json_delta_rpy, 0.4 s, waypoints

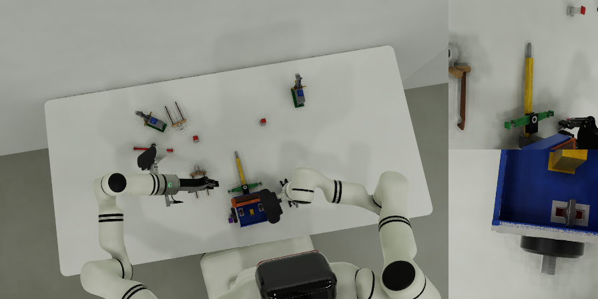R 248 -124 17, 1 0 -100, 99 11 1, 18. L 323 103 170, -15 -74 -66, 8 -67 73, 18. Camera 222 81 1385, 16 -3 -99, -25 -97 -1

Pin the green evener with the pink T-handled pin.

{"right": {"position": {"x": -1.9, "y": -0.1, "z": -8.2}, "rotation": {"roll": -0.3, "pitch": 0.6, "yaw": -0.4}, "grip": 0.00}, "left": {"position": {"x": -0.1, "y": 0.0, "z": -0.1}, "grip": 0.31}}
